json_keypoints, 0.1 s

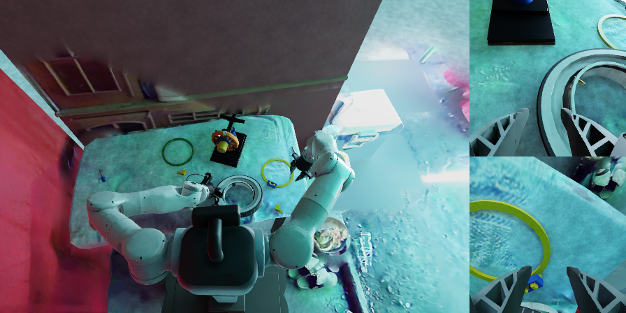R 424 -357 77, -14 30 -94, -90 -43 0, 42. L 380 26 82, 47 -38 -80, -48 -87 13, 37. Camera -169 -33 1320, 50 -3 -86, -5 -100 0
{"right": {"points": [441.3, -393.3, 189.9, 452.0, -343.6, 76.9, 396.1, -370.1, 76.9]}, "left": {"points": [323.3, 70.9, 178.2, 366.2, 1.0, 86.2, 393.2, 50.2, 78.8]}}

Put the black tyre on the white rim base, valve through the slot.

{"right": {"points": [441.3, -393.4, 189.9, 451.6, -343.9, 76.8, 396.5, -369.9, 76.9]}, "left": {"points": [327.3, 70.4, 169.6, 369.7, -0.7, 78.3, 396.6, 47.7, 70.2]}}
